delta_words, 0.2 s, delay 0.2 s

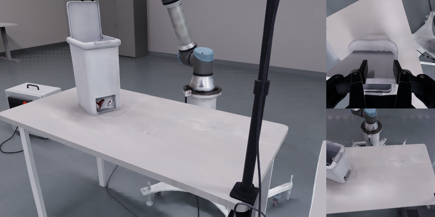R -364 38 1467, -4 100 0, 83 3 55, 46. Camera 536, 0 38 93, 100 0 0

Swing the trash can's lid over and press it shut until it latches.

R left 9 down 24 away 1 tipright 3
